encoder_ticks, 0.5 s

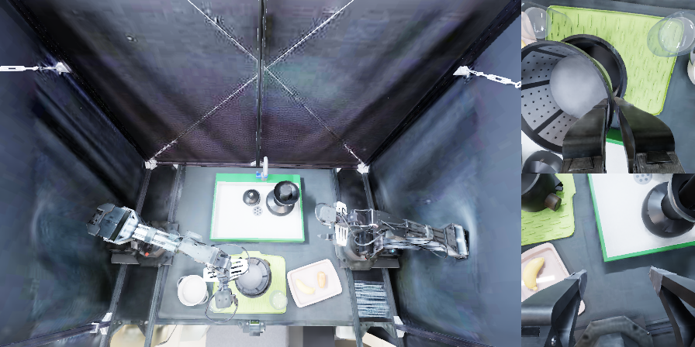R joints -11 -48 39 1 66 -1, 36 -242 265, 8 53 -84, 99 -16 -1, 62. L joints -16 -1 6 -10 67 66, -147 78 227, -24 -24 -94, -19 96 -20, 2. Camera -172 7 1141, 44 -2 -90, 1 -100 3
1921,1496,2487,2065,2804,2035,62,1864,2034,2117,1931,2811,2797,2

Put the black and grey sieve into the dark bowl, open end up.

1921,1496,2487,2065,2804,2035,62,1841,2054,2129,1956,2779,2788,0
